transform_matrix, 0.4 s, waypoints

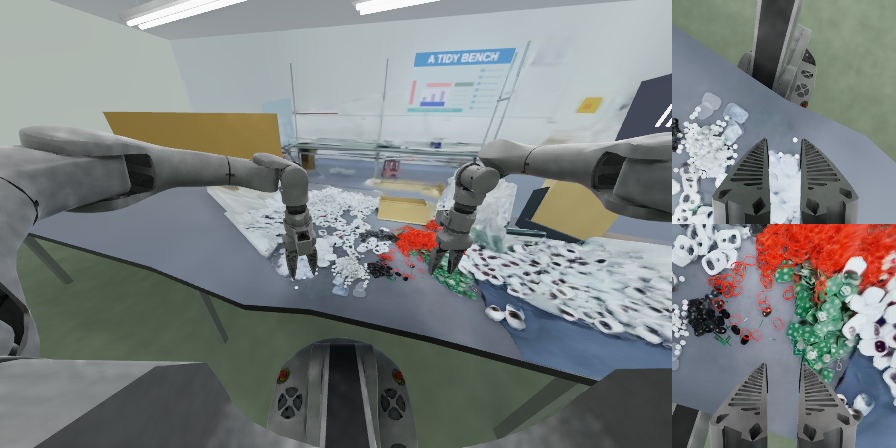R 279 -348 79, 0 0 -100, 7 -100 0, 59. L 254 138 84, 0 0 -100, -34 94 0, 59. Base. Camera -238 28 561, 87 0 -50, 1 -100 1
right matrix: 0.998 0.066 -0.003 0.279 0.066 -0.998 0.001 -0.348 -0.003 -0.001 -1.000 0.079; gripper: 0.059
left matrix: -0.940 -0.342 0.001 0.254 -0.342 0.940 -0.004 0.138 0.001 -0.004 -1.000 0.084; gripper: 0.059
base: 0.000 0.000 0.000

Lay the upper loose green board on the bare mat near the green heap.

right gripper: 0.060
left matrix: -0.940 -0.342 0.001 0.254 -0.342 0.940 -0.002 0.139 -0.001 -0.002 -1.000 0.084; gripper: 0.060
base: 0.020 -0.002 0.014
